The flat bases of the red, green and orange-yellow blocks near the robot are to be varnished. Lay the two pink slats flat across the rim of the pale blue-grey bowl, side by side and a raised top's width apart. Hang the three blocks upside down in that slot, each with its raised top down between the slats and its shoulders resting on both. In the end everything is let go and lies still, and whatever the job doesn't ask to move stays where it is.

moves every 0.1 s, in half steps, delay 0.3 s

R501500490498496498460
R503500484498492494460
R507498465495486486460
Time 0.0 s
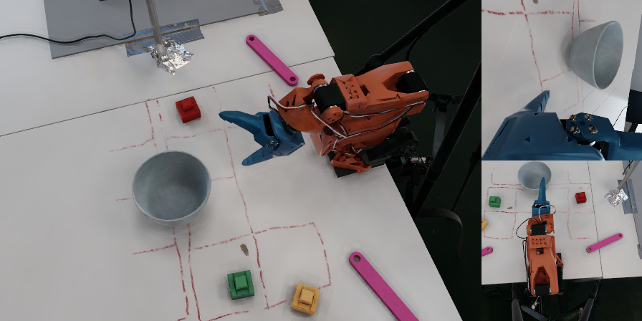C563 R495654327431570481570571507114

R512496453494484480460
R521498444496480474466
R525498440498478472479
R531498439500478472493
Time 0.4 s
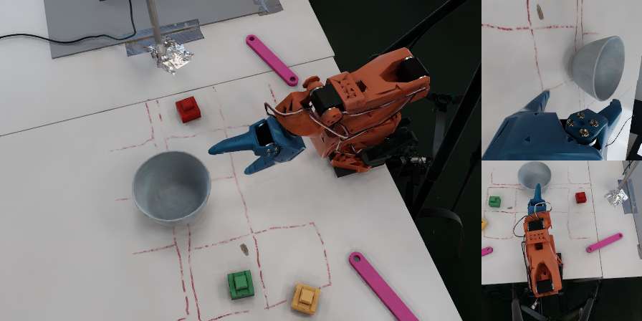C563 R497654320440575473575565511059

R537496439502478474500
R525498462503486484500
R529502467507488483500
R545502458510484477500
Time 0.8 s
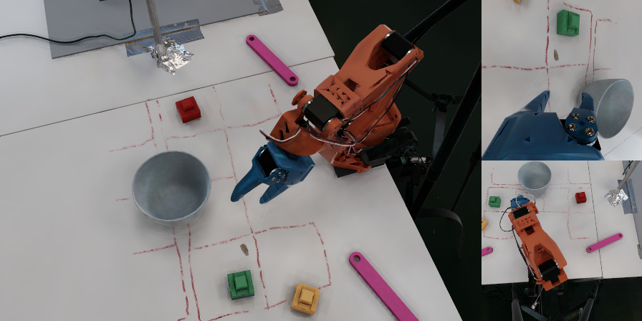C563 R503653307460584462583550523038

R537500465509486483500
R540502469509486485500
R553504465513484483500
R548504470513486485500
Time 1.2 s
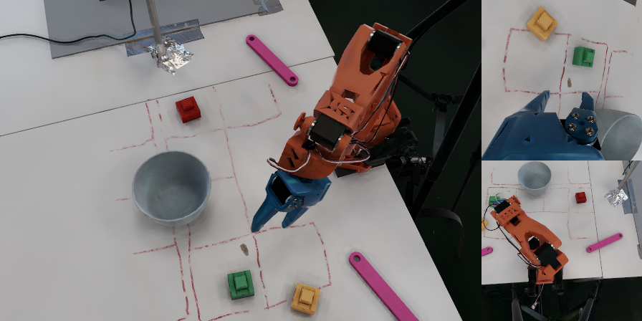C563 R510653299474589463586538533038

R550504474515486487500
R560506475519486486500
R560506477517486489500
R559508483517486493500
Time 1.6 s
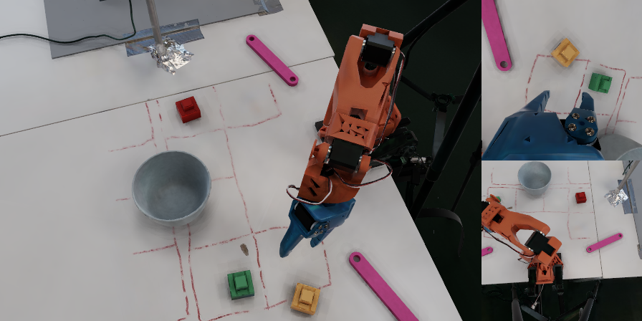C563 R521653292489594469586525544038

R555510489516488495500
R548510494514490497500
R534506495512492499500
R526508498510494499500
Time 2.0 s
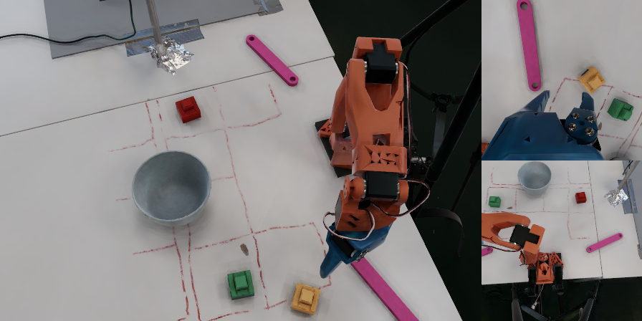C563 R533655287498598479583514555038

R522510500508496499500
R518510502506496500500
R514508503506498500500
R512508501506498500500
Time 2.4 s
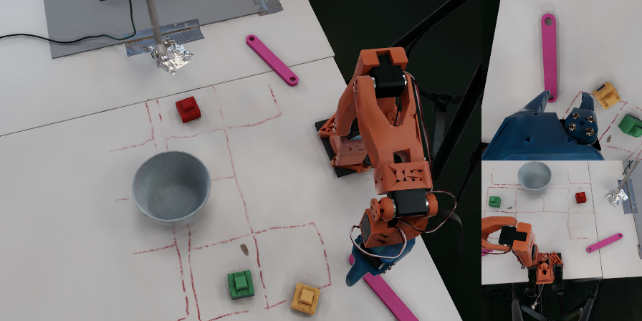C563 R540656286500599485580509559038

R510506501
R508508501504498500500
R506512501
R504512502
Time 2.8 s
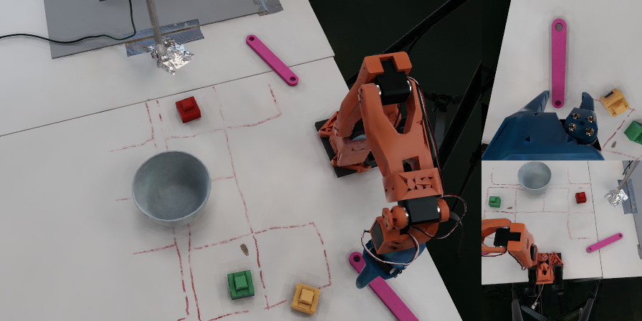C563 R543658286500599488579507560038

R502506502
R500504502
R498504502
R500504504
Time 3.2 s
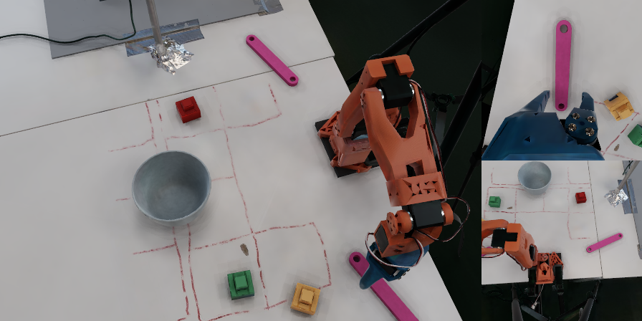C563 R544659286500599489579506561038

R500502504
R498502504
hold
hold
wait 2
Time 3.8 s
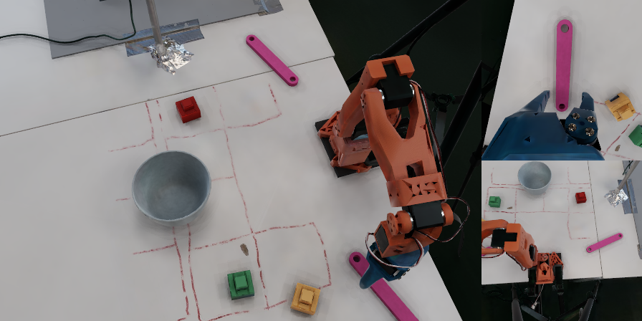C563 R544660287500599490579506561038

hold
R500510498
R500518498
R500512500
R500510500
R500514500
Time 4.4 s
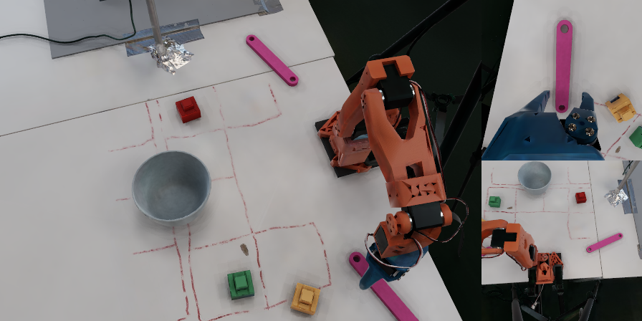C563 R544661286500599489579506561038

R498516500
R498514500
R500512500
R498512500
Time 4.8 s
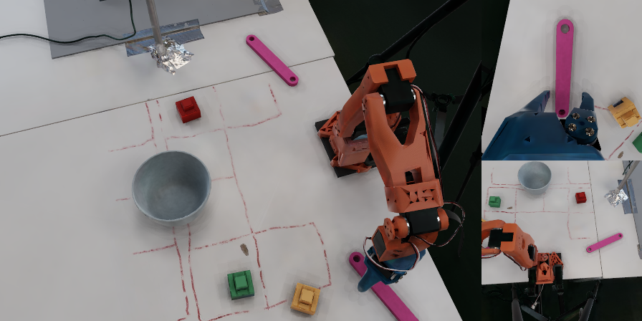C563 R544664286500599489579506561038

R498508502
hold
hold
hold
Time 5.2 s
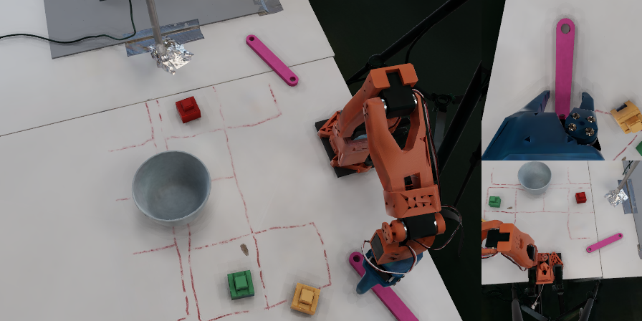C563 R544666286500599490579506561038

hold
R500500500502500500462
R500500500502500500462
R498500500502500500475
R498500500500500500481
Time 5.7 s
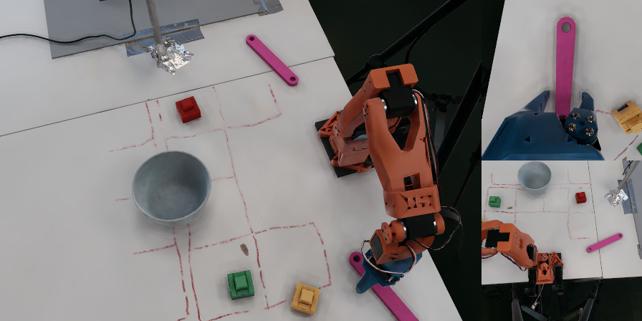C563 R544666286500599490579506561025

R500500500500498500481
R500500502502498500481
hold
hold
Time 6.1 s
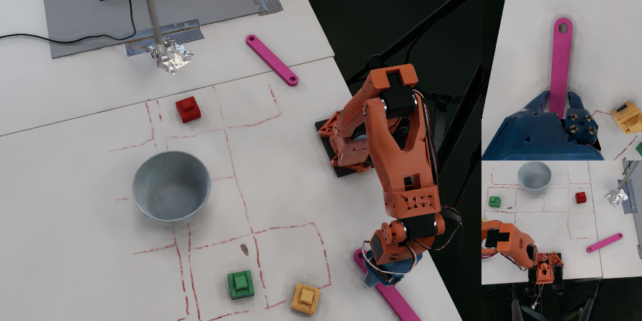C563 R544665286500599489579506561021

R500492498
R500486498
R502468496498508498490
R501452492496514498490
R497452486492524497490
R493460483492534495490
R483468483492536497490
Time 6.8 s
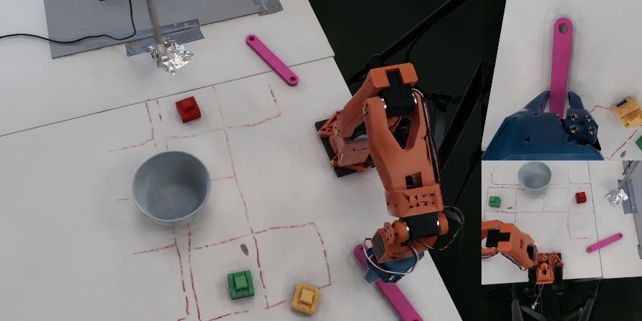C563 R544661286500600492581505558021

R471474484494536497490
R459480489496538498490
R455480492494538499490
R450484496496538498490
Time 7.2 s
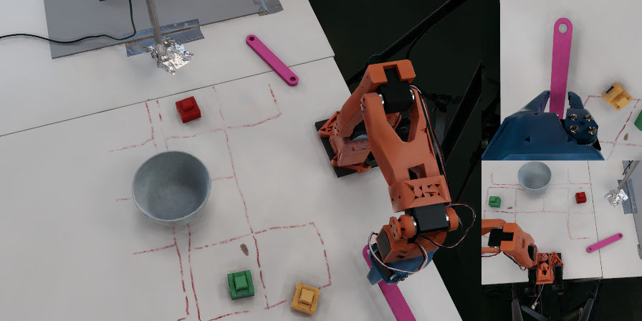C563 R541655283500599488593505537021

R448484496496538498490
R446486500496538500490
R444488505496538500490
R443488509498538500490
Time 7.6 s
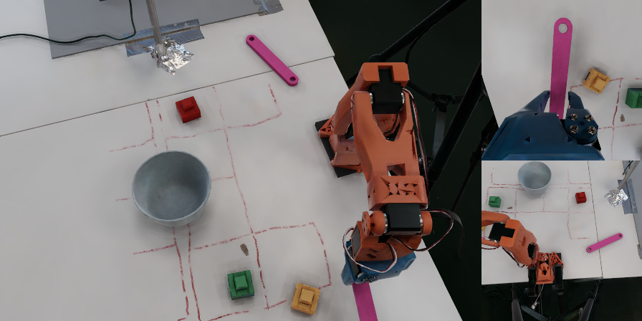C563 R531652282497599486599504511021

R441488511498538500490
R441486515496538500490
R443486519496538500490
R444486521496538500490
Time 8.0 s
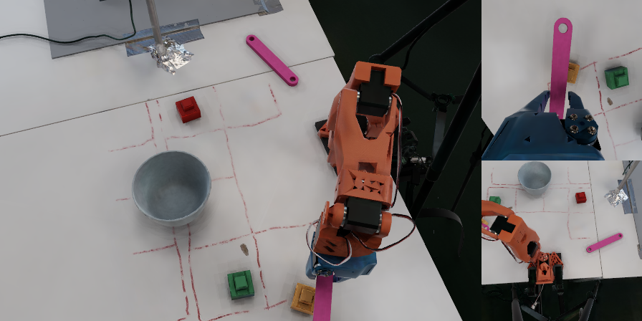C563 R520650284494599486599504485021

R444486525496538500490
R444486529498540500490
R444484531498540500490
R447484533496538502490
